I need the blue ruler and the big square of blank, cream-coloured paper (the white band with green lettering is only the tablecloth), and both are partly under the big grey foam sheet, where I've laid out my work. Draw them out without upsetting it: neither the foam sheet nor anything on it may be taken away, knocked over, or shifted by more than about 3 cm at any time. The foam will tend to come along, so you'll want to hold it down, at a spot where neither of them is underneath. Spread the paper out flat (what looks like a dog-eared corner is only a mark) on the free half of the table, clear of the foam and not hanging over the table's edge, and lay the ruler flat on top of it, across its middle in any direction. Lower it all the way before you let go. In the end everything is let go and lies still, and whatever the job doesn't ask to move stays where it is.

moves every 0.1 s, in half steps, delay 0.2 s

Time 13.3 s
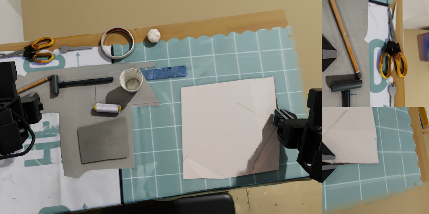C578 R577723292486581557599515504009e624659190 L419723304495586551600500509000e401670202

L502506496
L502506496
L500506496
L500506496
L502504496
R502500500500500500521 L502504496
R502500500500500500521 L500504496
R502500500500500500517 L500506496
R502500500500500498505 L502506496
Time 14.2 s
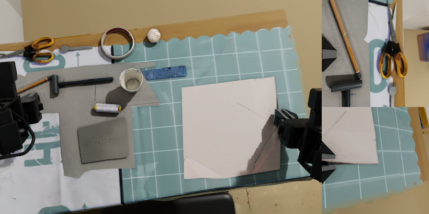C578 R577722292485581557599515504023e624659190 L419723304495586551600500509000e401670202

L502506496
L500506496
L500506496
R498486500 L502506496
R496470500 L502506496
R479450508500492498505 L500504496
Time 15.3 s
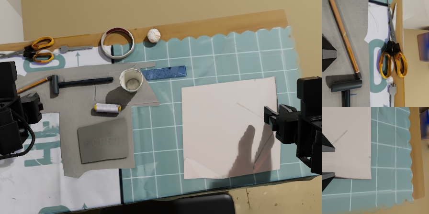C578 R563713294482587547596505528035e623658212 L419723304495586551600500509000e401670202

R373468559494442481505 L502506496
R367470562492438481500 L502506496
R385474558492440481500 L500506496
R408478552494442481500e414444642 L500506496
R425488544492444481500e440402626 L502506496
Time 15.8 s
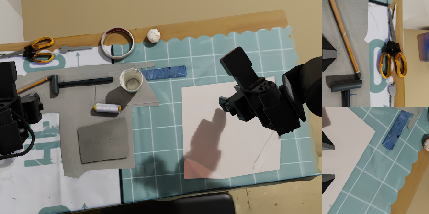C578 R538711304479593529573496568040e610658246 L419723304495586551600500509000e401670202

R435488543494444477500 L502506496
R437490544495444475505 L500504496
R431494541492442477505e414372587 L500504496
R433498543490438477506e401362576 L502504496
R442500550493436473500e385376558 L502504496
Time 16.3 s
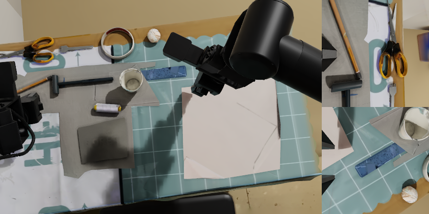C578 R519711313485599508529496596045e587637273 L419723304495586551600500509000e401670202

R457510542495442473500e390416534 L500506496
R466518533497452475500 L500506496
R474536519497474488500 L502506496
R472546515500492496500 L502506496
R483544504 L500506496
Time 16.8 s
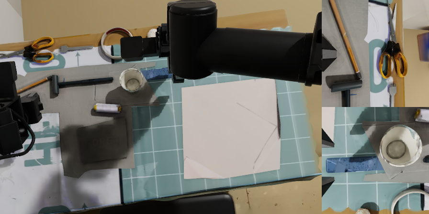C578 R509715321500600501490499600047e569622281 L419723304495586551600500509000e401670202

R487534495 L500506496
R492516497 L502504496
R494504495e502514498 L502504496
R494498495e504510498 L500504496
R493500491 L500506496
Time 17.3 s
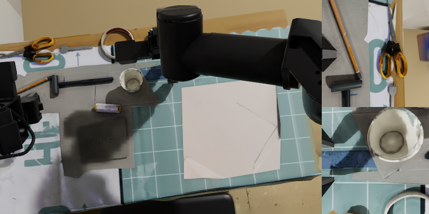C578 R508722322501600501491499600047e563626281 L419723304495586551600500509000e401670202

R494498495 L502506496
R494498497 L502506496
R496498500 L502506496
R496498500 L502506496
L502506496
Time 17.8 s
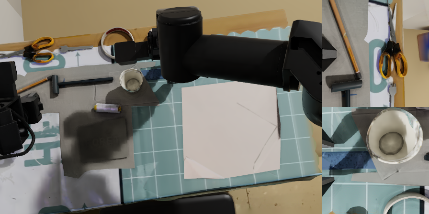C578 R507722321500600500491500600047e564627281 L419723304495586551600500509000e401670202

L502506496
L502506496
L502506496
R498504498 L502506496
R498508496 L502506496
R498510496498498500500 L500506496
R500510496 L502506496
R502512498 L502506496
R504514498 L502506496
R504514498 L502506496
R504512500e504518496 L502504496
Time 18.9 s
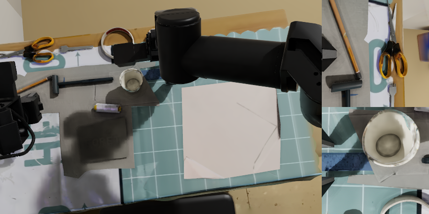C578 R506724321500600499490501599047e563629280 L419723304495586551600500509000e401670202

R502512500e504520496 L502504496
R502514496 L500504496
R504514498 L500506496
R500500500 L502506496
R500500500 L502506496
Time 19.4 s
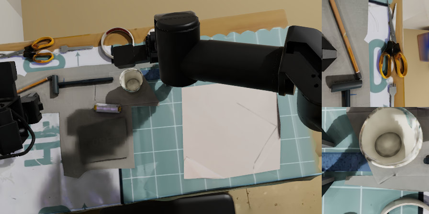C578 R506726321500600500489500599047e563631280 L419723304495586551600500509000e401670202

L502506496
L502506496
R502502500500500500468 L502506496
R502502500500500500468 L502506496
R502504498500500500477 L502506496
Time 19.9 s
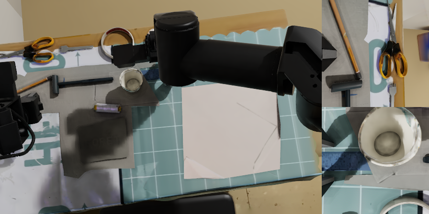C578 R505725321500600500489500599039e563631280 L419723304495586551600500509000e401670202

R504506496500500500486 L502506496
R504506496500500500486 L502506496
R504506498500500500486 L502506496
R504506498 L502506496
R504506496 L502506496
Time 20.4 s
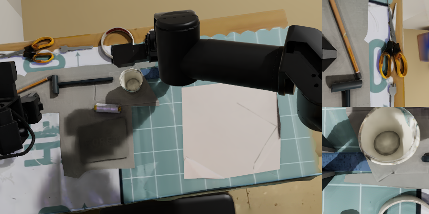C578 R505725321499600500489499599030e563631280 L419723304495586551600500509000e401670202

R504506496 L502506496
R504506498 L502506496
R504506498 L502506496
R504506496 L500506496
R504506496 L502506496
R504506498 L502506496
R506502499 L502504496
R510498497 L502504496
R524498501 L500506496
R534496504 L500506496
R548496507 L502506496
R557498508 L503506494
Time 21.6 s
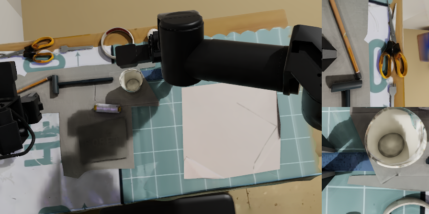C578 R509725321500600500489500599030e567630280 L419723304495586551600500509000e401670202

R571498512 L503504494
R577498512 L502504496
R585498511e570500487 L500506496
R588498509e572502484 L500506496
R588502507 L502506496
